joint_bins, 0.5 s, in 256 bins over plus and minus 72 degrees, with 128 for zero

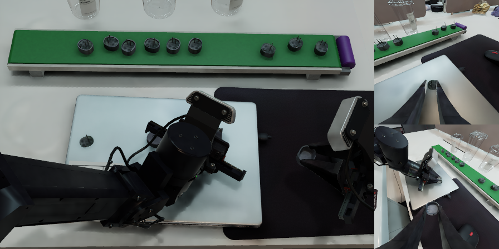R joints -13 67 43 -39 -53 -59, 271 -217 140, 41 73 -54, 87 -50 -2, 27. L joints -53 118 61 29 -19 -9, 365 -89 42, 74 -47 -48, -53 -85 1, 22. Camera -2 -4 724, 48 -5 -87, -2 -100 5

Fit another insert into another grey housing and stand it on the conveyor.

128 128 128 128 128 128 0 128 129 129 128 128 128 66
